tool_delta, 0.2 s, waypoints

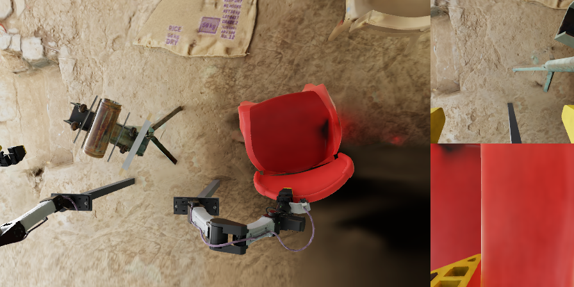R 150 1328 -255, 36 79 49, 24 43 -87, 30. L -942 1009 -46, -1 90 43, 100 0 3, 94. Camera 2003, -14 99 -3, 99 14 0

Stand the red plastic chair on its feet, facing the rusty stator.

R497499500503495489470
